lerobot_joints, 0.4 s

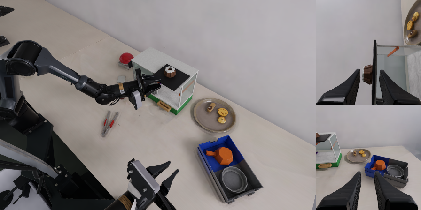R joints -12 6 -7 -8 22 8, 184 -329 227, 96 -11 -25, -12 -99 -1, 23. L joints -46 124 -65 -14 -54 96, 433 -72 205, 83 -55 3, 2 -1 -100, 35. Camera 44 -403 698, 48 40 -78, 65 -76 0
{"right_j1.pos": -11.7, "right_j2.pos": 5.8, "right_j3.pos": -7.4, "right_j4.pos": -7.5, "right_j5.pos": 21.6, "right_j6.pos": 7.6, "right_grip.pos": 23, "left_j1.pos": -46.4, "left_j2.pos": 123.9, "left_j3.pos": -65.4, "left_j4.pos": -14.5, "left_j5.pos": -54.2, "left_j6.pos": 96.4, "left_grip.pos": 35}

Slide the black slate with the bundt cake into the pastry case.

{"right_j1.pos": -11.7, "right_j2.pos": 5.8, "right_j3.pos": -7.4, "right_j4.pos": -7.5, "right_j5.pos": 21.6, "right_j6.pos": 7.6, "right_grip.pos": 24, "left_j1.pos": -46.1, "left_j2.pos": 125.9, "left_j3.pos": -69.4, "left_j4.pos": -14.8, "left_j5.pos": -50.8, "left_j6.pos": 97.4, "left_grip.pos": 35}
